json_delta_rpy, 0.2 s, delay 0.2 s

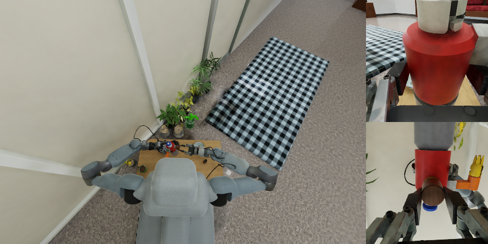R 310 -1 398, 18 97 -15, -98 17 -10, 32. L 322 51 367, 1 -99 -12, -100 -1 3, 68. Camera -4 -20 1557, 42 -1 -91, 2 -100 2

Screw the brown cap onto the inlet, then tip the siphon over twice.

{"right": {"position": {"x": -0.3, "y": 2.1, "z": 0.9}, "rotation": {"roll": -1.6, "pitch": 0.1, "yaw": -0.5}, "grip": 0.00}, "left": {"position": {"x": 0.4, "y": 0.1, "z": 0.3}, "grip": 0.26}}
